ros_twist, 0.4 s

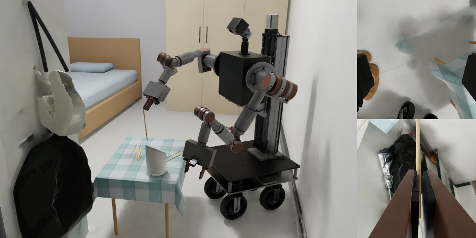R 596 104 399, 62 25 -74, -34 94 3, 4. L 460 444 160, 24 0 -97, 60 -78 15, 72. Camera 988 1678 923, -32 -88 -34, -94 34 0

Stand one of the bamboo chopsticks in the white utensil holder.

right_twist: {linear: {x: -0.026, y: -0.008, z: -0.192}, angular: {x: 0.03, y: -0.02, z: 0.02}}
right_gripper: {position: 0.000}
left_twist: {linear: {x: 0.000, y: 0.000, z: 0.000}, angular: {x: 0.00, y: 0.00, z: 0.00}}
left_gripper: {position: 0.072}
